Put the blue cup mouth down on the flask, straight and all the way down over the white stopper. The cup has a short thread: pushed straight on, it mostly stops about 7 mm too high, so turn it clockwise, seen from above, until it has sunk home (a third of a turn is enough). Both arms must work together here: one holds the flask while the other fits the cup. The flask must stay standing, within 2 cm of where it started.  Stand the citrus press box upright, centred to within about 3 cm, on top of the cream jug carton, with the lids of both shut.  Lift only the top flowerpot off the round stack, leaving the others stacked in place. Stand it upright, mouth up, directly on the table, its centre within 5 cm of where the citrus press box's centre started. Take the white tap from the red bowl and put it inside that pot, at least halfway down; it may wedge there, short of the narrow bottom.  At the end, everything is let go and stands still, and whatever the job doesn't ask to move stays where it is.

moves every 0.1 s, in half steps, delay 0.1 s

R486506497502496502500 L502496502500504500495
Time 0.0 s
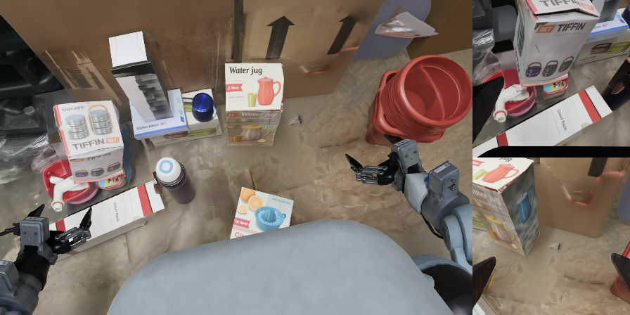C574 R571705319464560571589500546102e602653175 L409704287506558581600500492101e438655143

R470510497502492502500 L501492504498510498495
R437524488503484507500 L502482511496520497500e421478510
R409532487506476509500e525498517 L503474517494528497500e391468519
R388544481506470511500e529508528 L514472523492536499491
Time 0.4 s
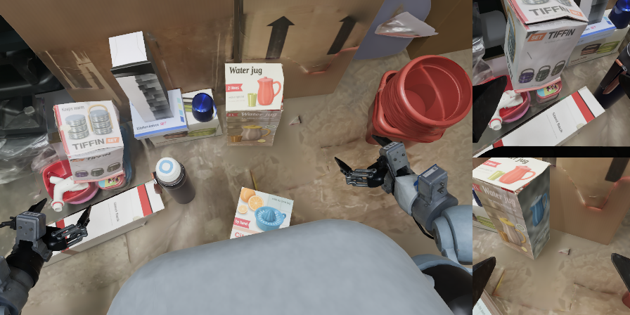C574 R559708318454556569583501555102e603654177 L411700289520559578598497478097e425653147

R378548479508468512500 L519472532492540501491
R374548479508468514500 L533470553493540503494
R374548479508468514500 L543474565495540503500e357456594
R382546480506470511500 L567482577497538506492e355442616
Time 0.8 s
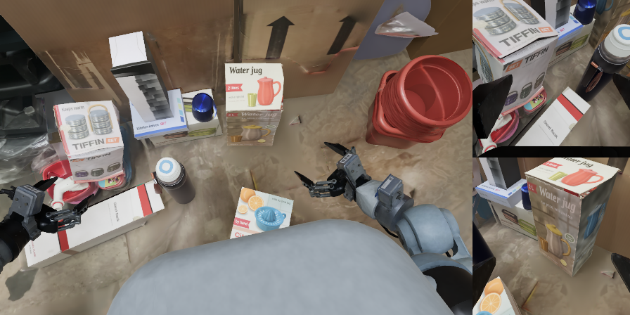C574 R535717314435547560568502573102e607660185 L420694299542563566587495450089e399646161

R390542480504472511500 L575498587494534509492
R403534484506476509500 L584514583495522507494
R415532486505478507500 L575528577497510508500
R429528487503480507500 L577536557497504504500e416304678
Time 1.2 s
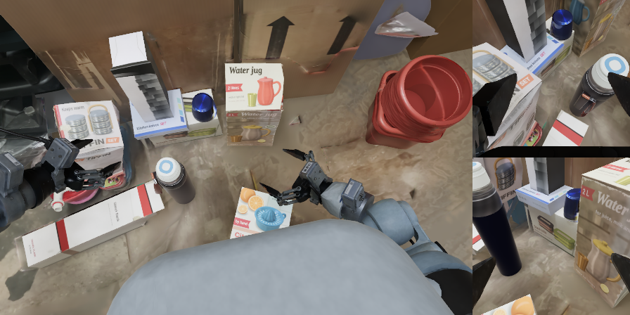C574 R517724311424541550556503583102e607668193 L433695315548566558579498438081e377632185

R462514495503488505500 L535528529497500504500e447322631
R466516496502488502500 L530546516493498507500e490312673
R476512496502492502500 L517532515495496503500
R462512495503488505500 L541546520495496505500
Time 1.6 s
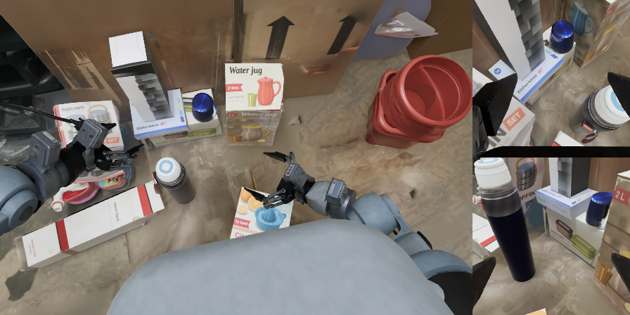C574 R508727310418538543548503588102e606674199 L442699324546567559580499439081e368601217

R445520490503482505500 L555556545497486504500
R433524490503480505500 L580566553497484504500
R433524490505480505500 L580574553496480501500
R433524490505478507500 L582578552496478499500
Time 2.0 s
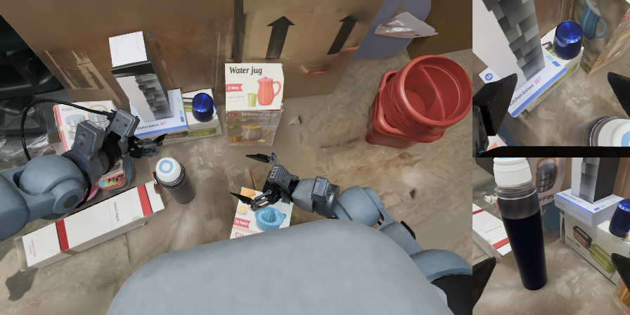C574 R495731307411533532535501594102e603680208 L455712336535569563587500451081e376597251

R435524490503478507500 L579580555498474502500
R444522494503480505500 L571574548498476502500
R450518495504482503500 L564564540500480500500e562582583
R464516497504488503500 L541548532500484500500e547562553
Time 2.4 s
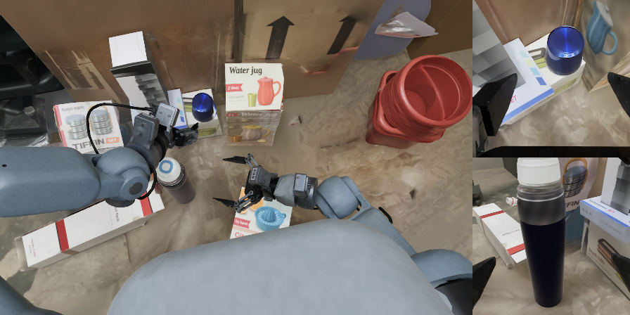C574 R484735306406529520521500598102e599687216 L469726346522570568595501468081e388609275

R474510497502492502500 L531536522498488500500
R487508495 L512516514500492500500
R494502499 L505504505
hold
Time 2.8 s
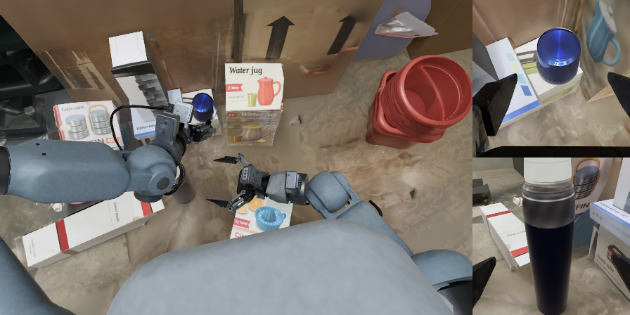C574 R480736306406528517517499598102e597689220 L473730349519570569596500473081e394616282

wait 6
R488510500 L502508509500502500500
R478518500500498500500 L505516517498504502500
R452530505 L511530530
R432538514 L513540541
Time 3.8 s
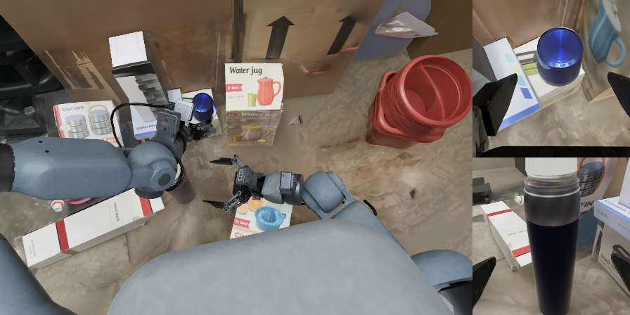C574 R477740305405529516516499599102e594691221 L473733351519571568596501472081e396617283

R431528512 L511544541e541516532
R443518512 L508542536e543510532
R451512511 L506536536
R451510509e482510531 L504538533
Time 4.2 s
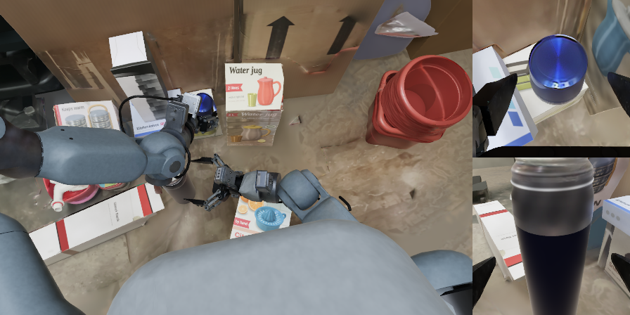C574 R464745308405528515516499599102e585695226 L476741359520571568596500472081e403621289

R458508508e490506533 L505534527
R464506506 L508528524e535504521
R473504505 L506520521e534496523
R477502504 L501516518
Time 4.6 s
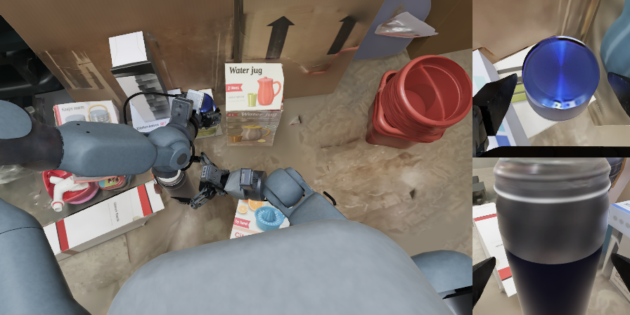C574 R455746309405528515516499599102e581697231 L479748364520571567596500472081e409624292

R489502504500500500460e505500517 L495508513502502500460
R495502503500500500460e510498514 L500504502500502500460
R502502500502500500460 L500502498500500500460
R502502500500500500460 L500502498500500500460
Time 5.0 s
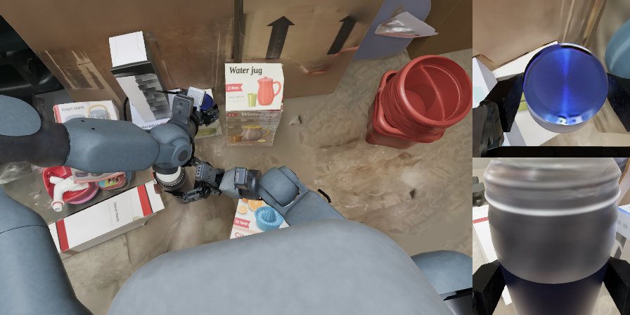C574 R453746309405528515516499599074e581697233 L478748367520570568596500472067e411624294

R502502500500502500460 L500502498500500500460
R502502500500502500460 L500502498500500500460
hold
hold
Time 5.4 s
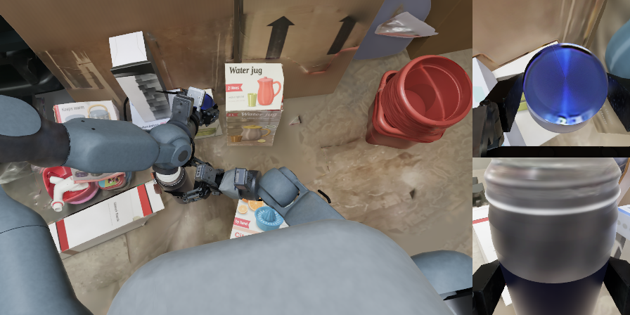C574 R453746309405528516516499599074e581697233 L478748367520570568596500472067e411624293

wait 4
L499486494
L498472489500502500490
L497450481500504500490
L496436477e483440495
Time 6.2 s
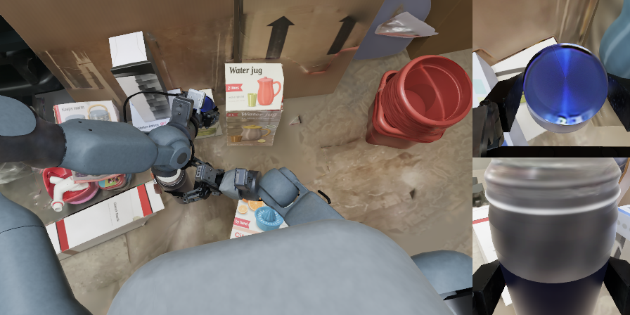C574 R453746309405528516516499599074e581697233 L478746364520571567596500471067e409622293

L498430465502506500490e479434490
L498430455502508500490
L494424444502508502490
L498418435502510500490
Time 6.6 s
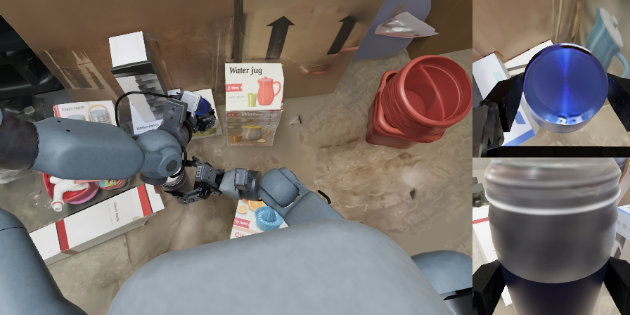C574 R453746309405528516516499599074e581697233 L476731354522571567594502467067e403608289

L498408420504512501490
L495404408504514503490
L496400402502516500490e437430423
L491400405502514500490e430434404
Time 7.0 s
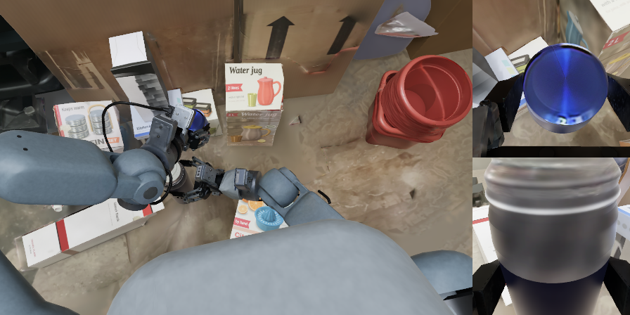C574 R453746309405528516516499599074e581697233 L475716339527570566591503459067e395596280

L473414424500514498490
L461426438499518496490
L440464440498514498490
L433496433498512498490
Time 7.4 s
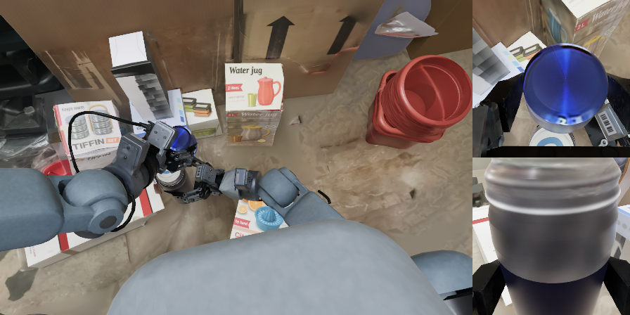C574 R453746309405528516516499599074e581697233 L469701322536570561585502448067e381585257

L448512442496508497490e460508399
L466508465498504500490e474510430
L486500487
L496496499
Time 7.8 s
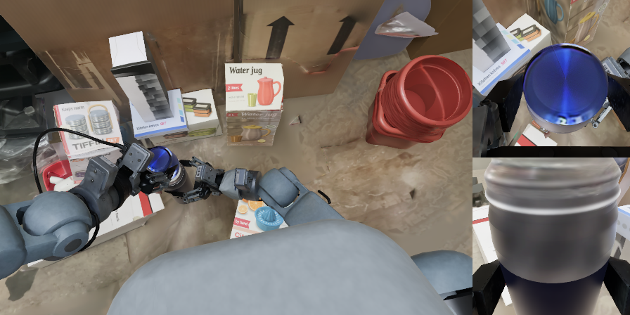C574 R453746309405528516516499599074e581697233 L460704312540572557582500443067e374585239

L501492504
L503492505
L504494503
L502496502
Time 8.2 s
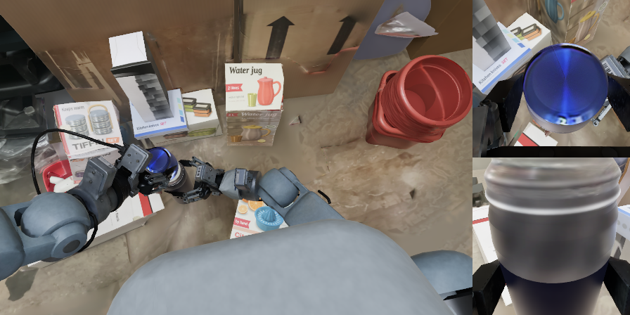C574 R453746309405528516516499599074e581697233 L460703312540572557582500443067e374585238

L500496502
hold
hold
hold
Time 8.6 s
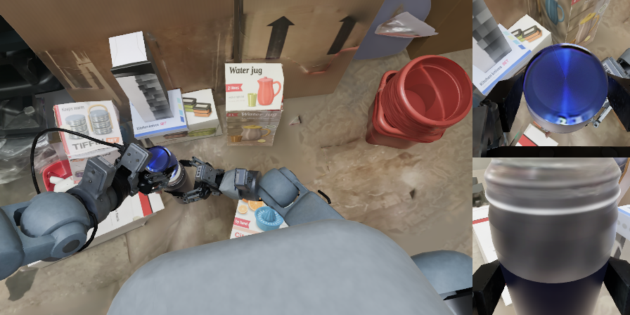C574 R453746309405528516516499599074e581697233 L460703312540571558582500443067e374585239

hold
L502514502
L503528505
L499552506
L499566504
L498568500
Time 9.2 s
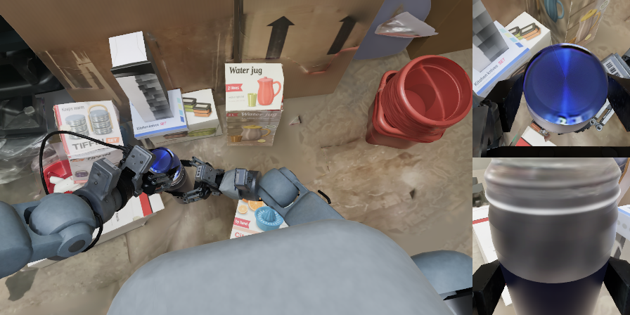C574 R453746309405528516516499599074e581697233 L461709313541571558582500442067e374589244

L498562500e502550535
L498550500e500542522
L498538502
L498526500500506500490
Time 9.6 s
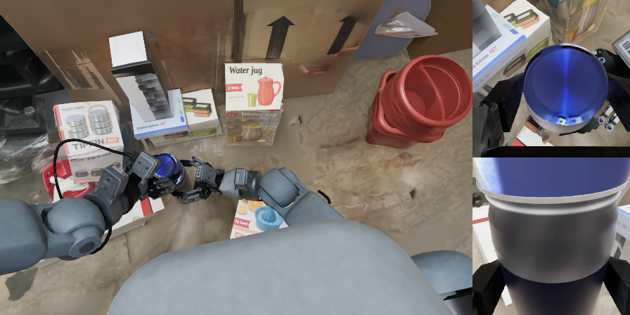C574 R453746309405528516516499599074e581697233 L461721313541571558582500442067e375597251

L498516498500514500490
L499510496500528500490
L499508496500542502490
L497508493500550502490
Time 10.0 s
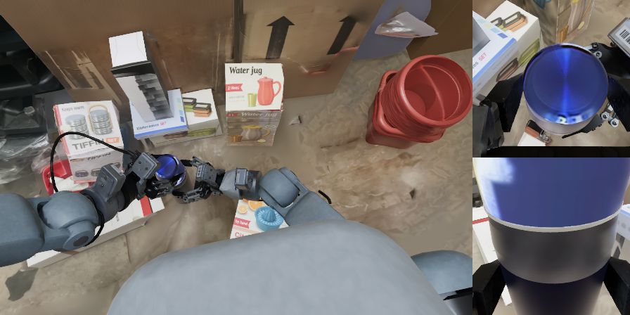C574 R453746310405528516517499599074e581697233 L462722313550570551571500430067e376596253

L497508493498552502490
L495508493497554504490
L495508493499556504490e518496534
L495510493500550502490e517506532
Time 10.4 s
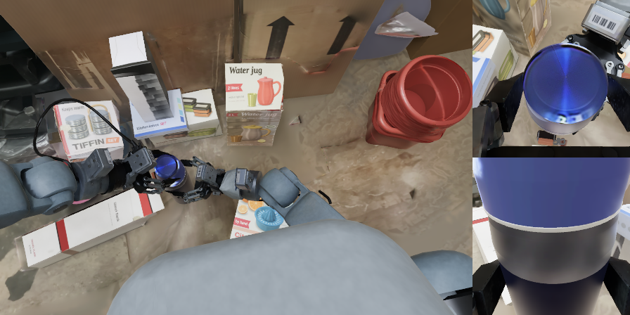C574 R453746309405528516516499599074e581697233 L463722311566570528538500408067e379591258

L495508495500544502490
L494508497500530502490
L496510499500518502490
L496508499500508502490
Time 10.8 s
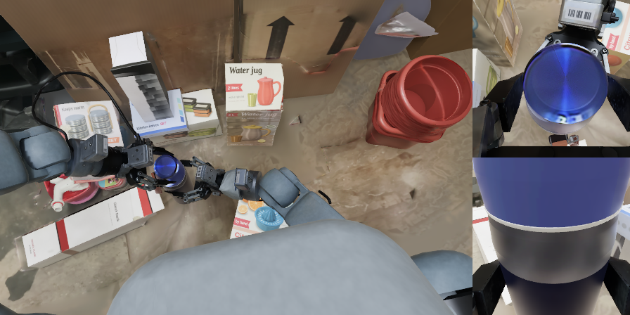C574 R453746309405528516517499599074e581697233 L463722310571570508510501400067e383592264

L496508499
L496508499
L496508499
L496508499
L496508499
L496508499
L496508499
L496508499
L496508499
L496508499
L496508499
L496508499
R500500500500498500528 L496508499500500502524
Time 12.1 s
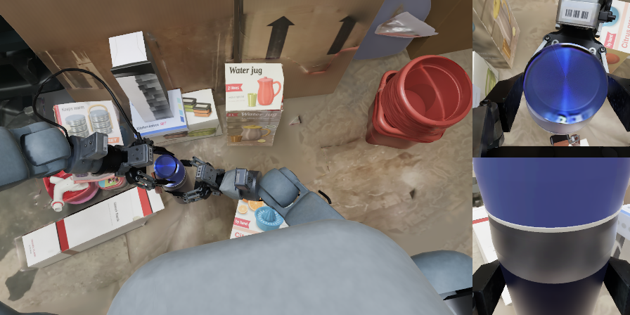C574 R453746309405528516517499599074e581697233 L463722310571570507509501400067e384592265

R500500500500498500528 L496508499500500502524
R500498500500500500524 L496508499498500502521
R496490501502500502508 L498504500500500500507
R496490501
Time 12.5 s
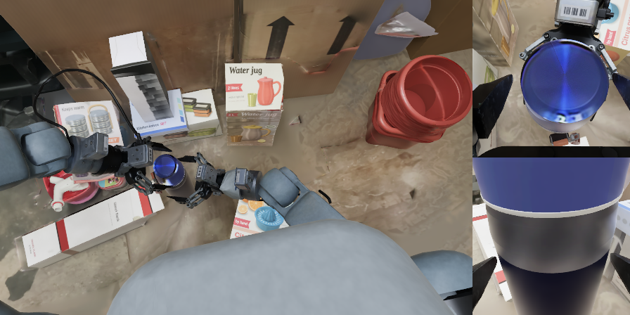C574 R454747309405529516516499599101e581697233 L463723310570571506509501400089e384592266

R498494500
R498496500
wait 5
R517500497 L496490499
R534500494 L492480499
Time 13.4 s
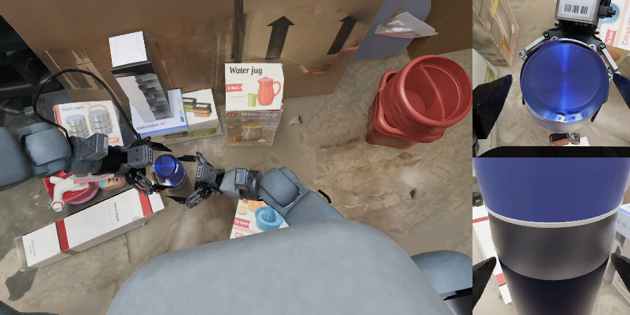C574 R454746309405527516516499599101e583697232 L462722310571570506509500400089e383591265

R573504489499500496500 L492460501502502502493
R601504484 L492448501501502504493
R614506478500502490492 L512456500505506507495
R613508474499504486492 L531470500506508509500
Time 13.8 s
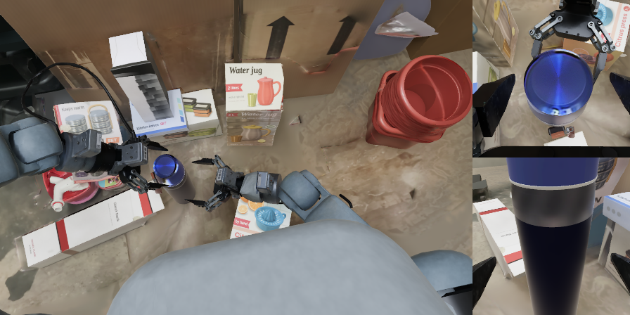C574 R471747306406531516516499599099e594692228 L461715309569573506507502400083e384586263

R599502471499504484484 L560496495508512512491
R586504473497506481488 L578518494512516514491e534500549
R592504466496506477475 L598544477511520516480e546520571
R605508458497504471481 L609560469513520519484
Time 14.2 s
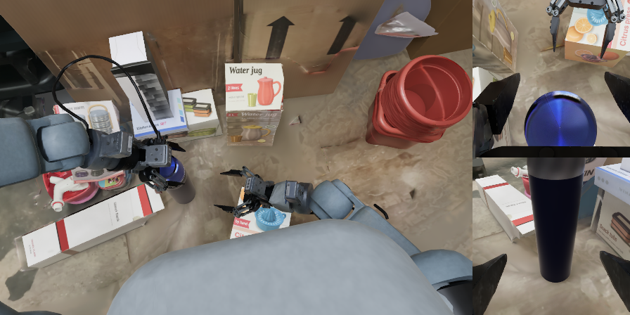C574 R488748300411541518519499598082e607683221 L473717309562579506498509400074e389584268

R618510455498504469470 L591570448509516516475
R623510451498504469479 L567574433508512512482
R627512448496504469475 L543584435506512509479
R629512449496504469485 L537586442507514507487e527584544
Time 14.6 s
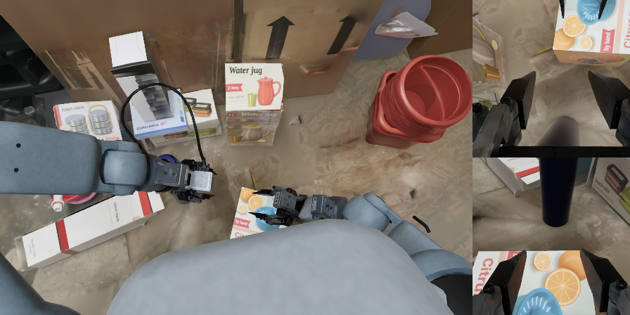C574 R512750291423560520522497597048e621666213 L488732300553585508487517402046e400593284

R623510451496504469491 L528588458509514506493e522590535
R613510452494504468500 L528584469508514501500
R580506466496502477500 L517562483506510501500
R551504479497500485500 L507542493504506503500
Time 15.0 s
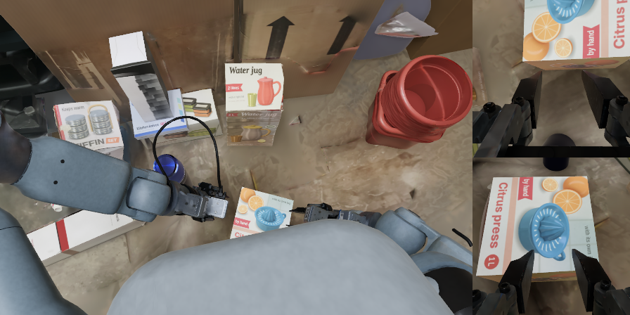C574 R535753282438576519525496597036e631649209 L494749292551586507477522405037e406608291

R526502491499500494500 L502520500
R510500500 L500506502
R506500501 L499502504
R506502503 L499502504
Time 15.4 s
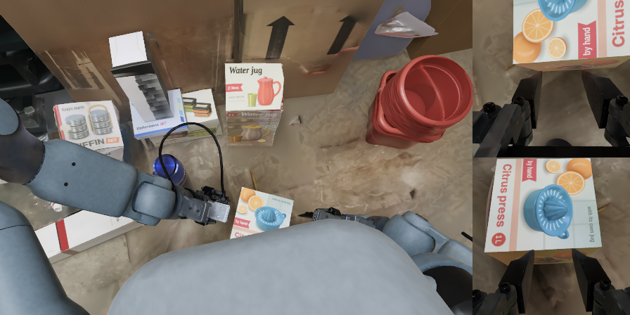C574 R540753279441578519525496597036e633644208 L495752291551586507475523406037e408612292

R504502503 L499500504
R504502503
R504502503
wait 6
R500512498 L502512500
R501524496 L505526497
R496550491 L506552489
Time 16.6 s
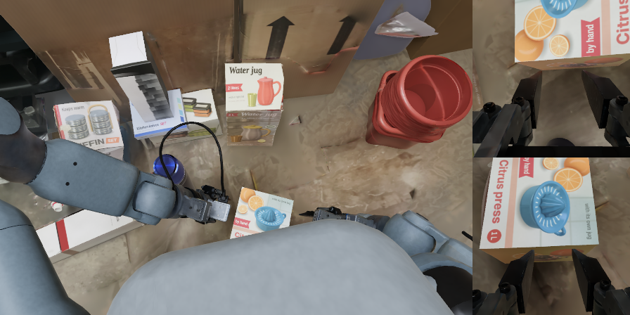C574 R540754280441579519524495597036e632646208 L495754292550586508475524406037e408614293

R492568488 L505568487
R492570488 L503570486
R492564488 L502566488
R487544494 L506546489
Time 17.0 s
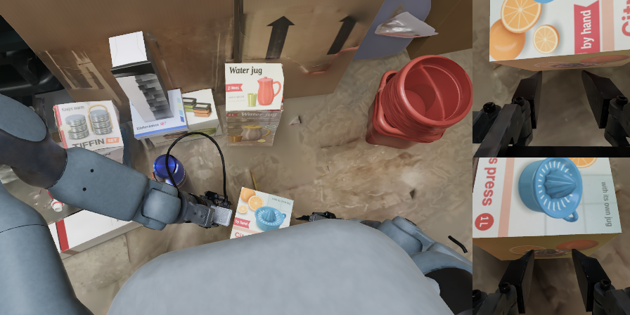C574 R539768279441579519524494597036e628653208 L496768290550586508474524406037e412624294

R485530495 L510530490
R482514501 L516514491
R480506500 L518506491
R480500500 L520502491
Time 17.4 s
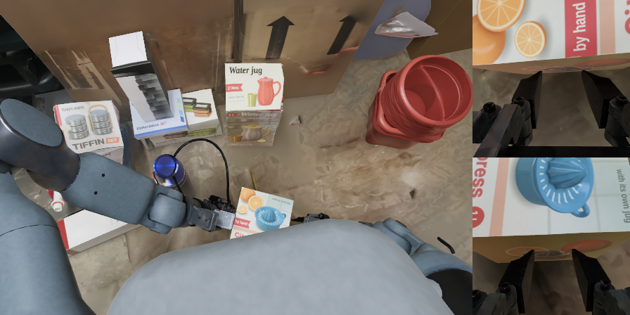C574 R537772279441579519524495597036e626658208 L498771289550586508474524406037e415629295

R480498500 L518502491e519504510
R480498500 L518500491e517502509
R478496500 L518498491
R480494498 L516496491
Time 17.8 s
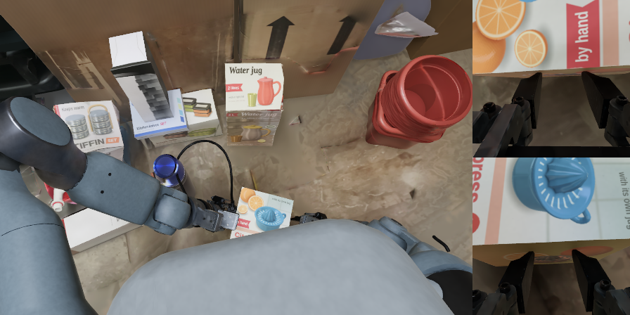C574 R536773279442580519524495597036e625659208 L499772289549587508475524406037e417630296

R482494497 L514496490
R482494497 L514496490
R482494497 L514496490
R482494497 L514496490
R482494497 L514496490
R482492497 L514496490
R482492497 L514496490
R482494497 L514496490
R482494497 L514496490
R482492497 L514496490
R482492497 L514496490
R482494497 L514496490
R482484499 L516488493
R482476501 L516480493
R486454510 L522456502
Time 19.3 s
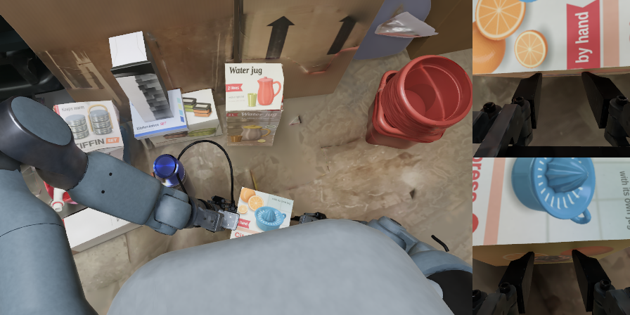C574 R536772279443580519524495597036e625659209 L499772289549587509475523406037e417629296

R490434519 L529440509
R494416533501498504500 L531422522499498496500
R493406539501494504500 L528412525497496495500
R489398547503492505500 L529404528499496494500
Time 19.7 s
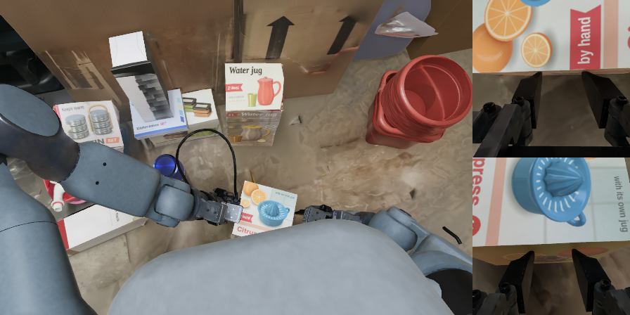C574 R537758285442580518523495597036e630653212 L503758294549587509477523405037e415619296

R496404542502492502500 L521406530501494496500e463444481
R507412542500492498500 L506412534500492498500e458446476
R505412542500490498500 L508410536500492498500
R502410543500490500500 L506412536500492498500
